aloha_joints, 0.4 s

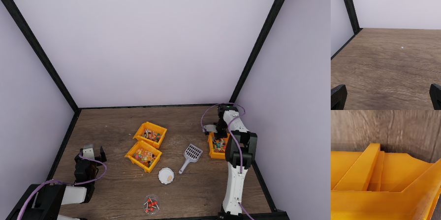R joints -11 135 116 -71 1 -95, 445 -391 33, -3 -1 -100, 99 -10 -3, 11. L joints -4 89 13 62 -16 -2, 361 330 97, 95 21 -23, 20 -98 -5, 87. Camera -55 -30 873, 66 -5 -75, -5 -100 1
[-0.073, 1.550, 0.220, 1.087, -0.271, -0.032, 1.00, -0.190, 2.358, 2.018, -1.247, 0.009, -1.664, 0.13]

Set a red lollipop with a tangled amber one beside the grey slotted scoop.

[-0.073, 1.550, 0.220, 1.087, -0.271, -0.032, 1.00, -0.188, 2.349, 2.104, -1.333, -0.001, -1.671, 0.14]
